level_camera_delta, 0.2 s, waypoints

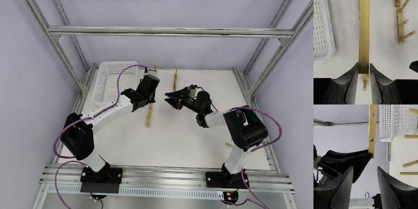R 47 728 543, -79 3 61, 1 100 -4, 39. L -48 729 555, 11 61 79, 98 4 -17, 17. Camera 928, -1 83 56, 100 1 0

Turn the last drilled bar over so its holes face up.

R498497500501500501501 L516483490504510496483
